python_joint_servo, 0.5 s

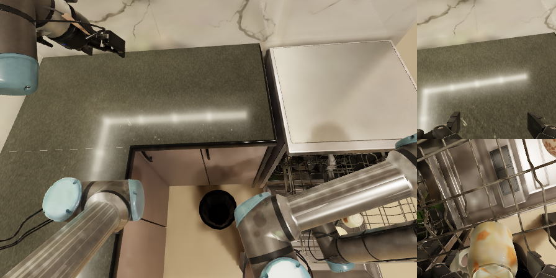R joints 25 -23 138 -197 -78 -146, 324 -434 569, 9 23 -97, -100 -1 -9, 88. L joints -80 -54 -115 -75 86 -171, 373 280 1262, 45 10 -89, 19 -98 -1, 88. Camera 33 -155 1662, 40 21 -89, 33 -94 -7
right.servo_j([0.443, -0.401, 2.400, -3.435, -1.365, -2.552])
right.gripper.move(0.088)
left.servo_j([-1.391, -0.934, -2.004, -1.302, 1.505, -2.991])
left.gripper.move(0.088)

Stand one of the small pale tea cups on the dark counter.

right.servo_j([0.438, -0.432, 2.408, -3.403, -1.364, -2.556])
right.gripper.move(0.021)
